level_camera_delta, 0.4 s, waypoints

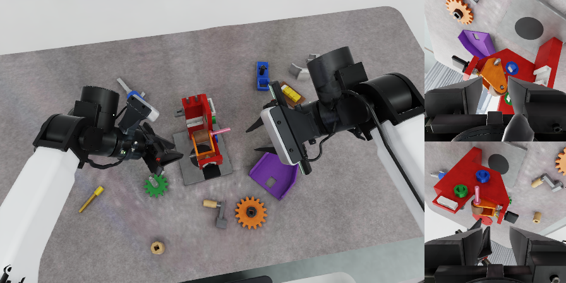R 84 487 210, -67 74 5, 36 38 -85, 35. L -81 553 211, 71 69 14, -53 39 76, 33. Camera 748, 0 92 39, 100 0 0

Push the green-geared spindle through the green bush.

R511460445483478526505 L456540467507465533501
